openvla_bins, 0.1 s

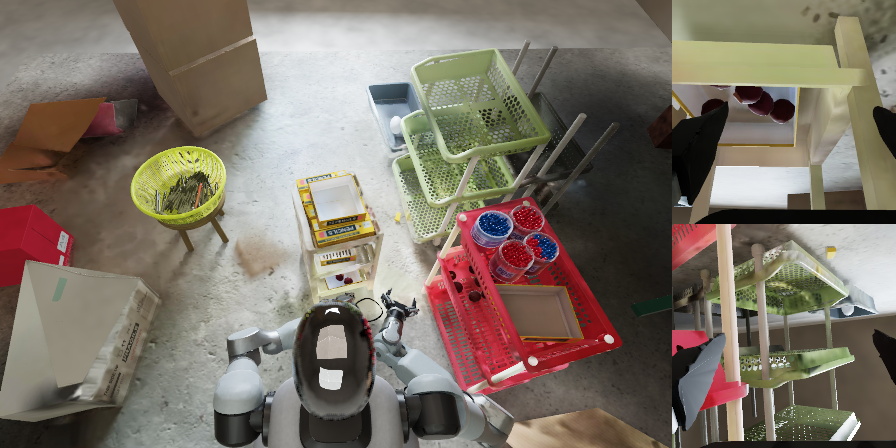R 263 271 1448, 33 -44 83, -91 -38 16, 90. L -4 308 1565, -15 -3 99, -96 23 -14, 89. Camera 1666, 0 -53 -85

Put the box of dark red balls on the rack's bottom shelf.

done
